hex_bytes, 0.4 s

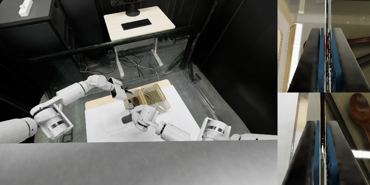R -77 749 386, -24 71 67, 93 -2 36, 3. L -78 751 502, 61 76 22, 35 -1 -94, 3. Base. Camera 887, -2 83 56, 100 3 0

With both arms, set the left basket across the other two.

7F88018087FA7FE7D9AD17FE7FF804800800800AE6800800800
